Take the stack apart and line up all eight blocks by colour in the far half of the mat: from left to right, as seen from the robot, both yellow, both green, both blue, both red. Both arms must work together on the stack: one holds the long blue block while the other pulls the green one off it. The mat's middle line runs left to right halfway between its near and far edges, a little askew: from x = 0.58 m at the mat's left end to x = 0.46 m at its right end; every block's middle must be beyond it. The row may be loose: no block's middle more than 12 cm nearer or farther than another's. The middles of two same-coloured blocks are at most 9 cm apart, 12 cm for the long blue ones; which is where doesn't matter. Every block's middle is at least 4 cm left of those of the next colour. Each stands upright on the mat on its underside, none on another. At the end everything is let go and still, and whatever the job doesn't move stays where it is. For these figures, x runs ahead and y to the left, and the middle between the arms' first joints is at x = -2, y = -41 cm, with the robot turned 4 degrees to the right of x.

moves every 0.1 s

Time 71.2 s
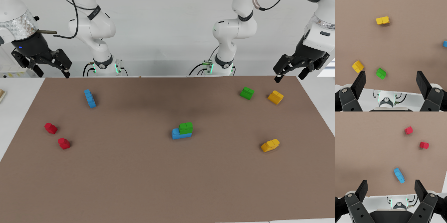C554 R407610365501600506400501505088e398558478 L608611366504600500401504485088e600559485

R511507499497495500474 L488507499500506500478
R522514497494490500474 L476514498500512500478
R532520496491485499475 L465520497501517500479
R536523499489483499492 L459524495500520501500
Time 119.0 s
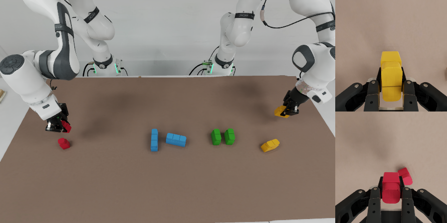C554 R390674353501600498495498400031e394562465 L648681384498600502474502403031e623562486

R531501483 L494483443498481497490
R535501482502498502490 L492485442498481500490
R536502481502498502490 L489488439498481502490
R534503481502498503490 L489489437497481503490
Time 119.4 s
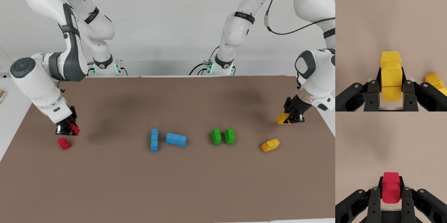C554 R401674349503600498498498400031e395564462 L646680372502600502495502400031e628566479

R522503485503499503490 L493488449497487503490
R519507486503499503490 L494487451497488502490
R516508487502500503490 L496485454497488501490
R515509487502500503490 L496482455497489500490
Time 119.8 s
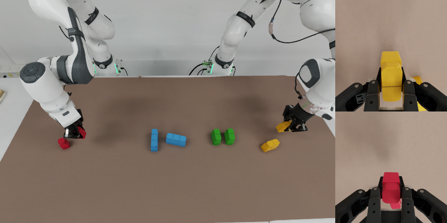C554 R409676346503600499500499400031e396566458 L644683361499600503512503401031e636573471

R512508489502500503490 L496480460497492499490
R509509490501500503490 L496482464497493499490
R505510491501500503490 L497483467497493499490
R504511492501500503490 L498483469496494499490
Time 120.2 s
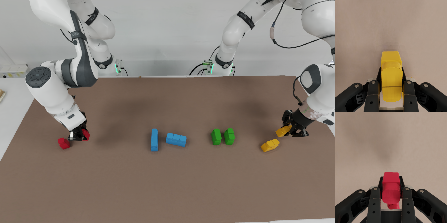C554 R412678345502600500502500400031e396567456 L643685357499600504520504402031e638576466

R503511491 L498483470496495499490
R504510491 L499482470496495498490
R504510490 L499481470496496498490
R504510490 L498481470496496498490
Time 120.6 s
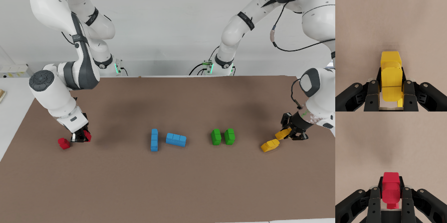C554 R413681345502600500502500400031e396568454 L642688354499600504525504403031e639578464

R503508491 L498479471496496499490
R502506491 L499478474496498499490
R501504492 L501476476496499499490
R501502492 L501474477496500498490
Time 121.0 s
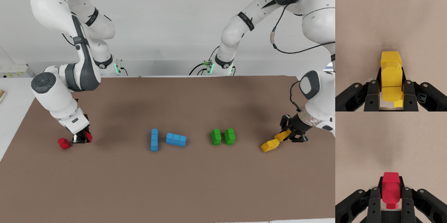C554 R414682345502600500502500400031e396568453 L642689353498600504527504404031e639580462

R501502492 L501473478496500498490
R501502492 L500473478496500498490
R501502493 L500473479496500498490
R501502495 L500476481496500498490
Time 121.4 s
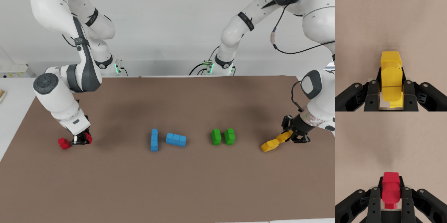C554 R414682343500600500501500400031e396569452 L642686350499600502527502404031e639580462

R500501498 L501482487
L501489494
R499499502 L502495500
R499498503 L501498503
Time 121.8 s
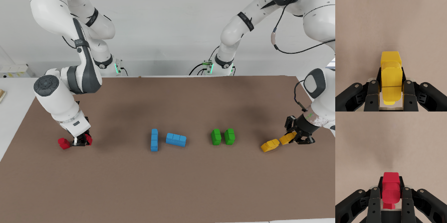C554 R414683342500600500501500400031e396570451 L642683347500600500527500404031e638580461

R499498503 L500500504
R499498503 L500500504
R499499502 L500500504
R499499502 L500500504
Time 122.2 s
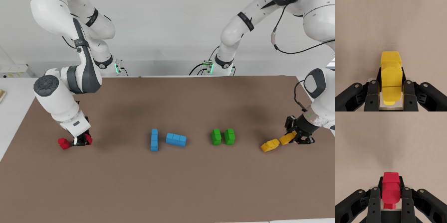C554 R414683342500600500501500400031e396570451 L642683347500600500527500404031e638580461

R499499502 L500500504
R499499502 L500500504
R499499502 L501499504
R499499502 L501499503
R499499502
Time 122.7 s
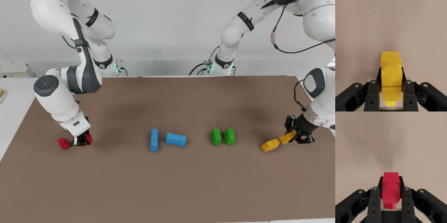C554 R414683342500600500501500400031e396570451 L642683348500600500528500404031e638580461

R499499502
R499499502 L498499499
R500499502 L498500498
L498500498
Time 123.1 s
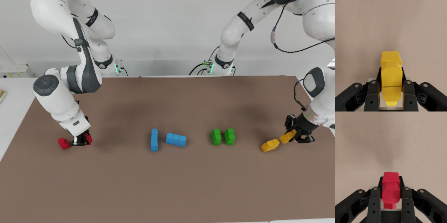C554 R414682342500600500501500400031e396570451 L642682348501600500527500404031e637579462

L499501498
L499501498
L499501498
L499501498
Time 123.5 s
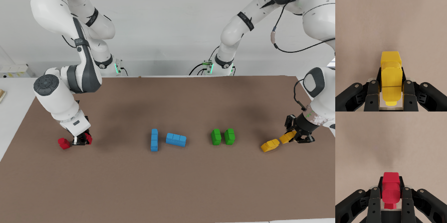C554 R414682343500600500501500400031e396569452 L642682348501600500527500404031e637579462

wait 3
R501510498 L500511498
R503521497 L502521497
R504527495 L503527496
R505530493 L504531495
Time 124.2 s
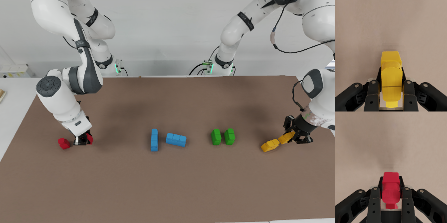C554 R414685344500600501501501400031e396570451 L642685348500600500528500404031e638579462

R505528491 L503528493
R504524491 L503525492
R504519491 L503520492
R503516492 L503517492
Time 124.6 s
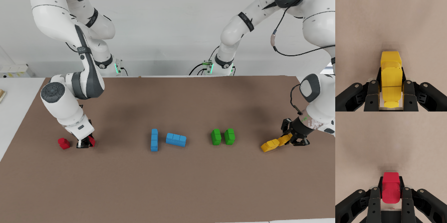C554 R415691344500600501502501400031e396572448 L643691348497600500528500404031e640582460

R503514492 L503515493
R503514492 L503514493
R502513493499499500536 L503513493501501497535
R502512493499500500536 L503512493501501497535
